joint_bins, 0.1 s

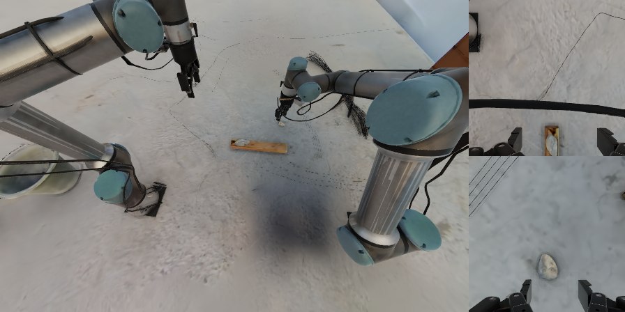R joints 112 -58 88 -120 -90 -32, 567 -140 65, 0 0 -100, -81 59 0, 58. L joints 39 -98 92 -84 -90 38, 373 258 362, 0 0 -100, 100 2 0, 87. Camera -118 20 747, 49 10 -87, 14 -99 -3

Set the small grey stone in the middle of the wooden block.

127 129 130 125 128 127 167 128 128 128 128 128 128 255
